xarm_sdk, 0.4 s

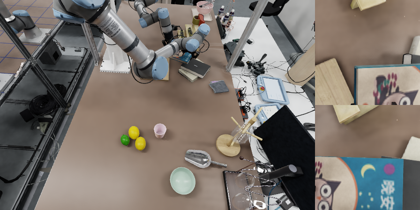R 596 -36 133, -19 27 -94, 91 -33 -27, 71. L 475 44 130, 31 -13 -94, 87 -37 33, 56. Camera 388 -1142 997, -1 57 -82, 100 6 3
right.set_servo_cartesian([596.4, -36.0, 133.4, -163.9, -10.7, 67.1])
right.set_gripper_position(683)
left.set_servo_cartesian([474.9, 44.1, 129.5, 160.5, -0.2, 67.0])
left.set_gripper_position(540)

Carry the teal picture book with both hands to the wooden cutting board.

right.set_servo_cartesian([566.7, -19.2, 123.5, -163.4, -10.7, 70.6])
right.set_gripper_position(679)
left.set_servo_cartesian([450.0, 50.5, 123.8, 159.5, -0.3, 70.4])
left.set_gripper_position(536)
